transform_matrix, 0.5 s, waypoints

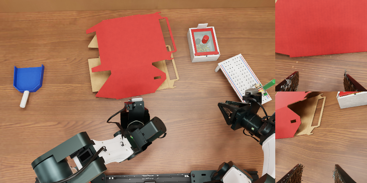R 247 -274 129, 70 51 -50, 31 -84 -44, 33. L 270 47 54, 83 8 -55, 6 -100 -6, 53. Camera 29 36 910, 33 -1 -94, -3 -100 0
right matrix: 0.645 0.306 0.701 0.247 -0.157 -0.844 0.513 -0.274 0.748 -0.440 -0.496 0.129; gripper: 0.033
left matrix: 0.551 0.060 0.832 0.270 -0.016 -0.996 0.082 0.047 0.834 -0.059 -0.548 0.054; gripper: 0.053

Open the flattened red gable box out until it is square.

right matrix: 0.730 -0.019 0.683 0.350 -0.601 -0.494 0.629 -0.177 0.325 -0.869 -0.372 0.099
left matrix: 0.472 0.171 0.865 0.293 0.074 -0.985 0.155 0.008 0.878 -0.009 -0.478 0.038
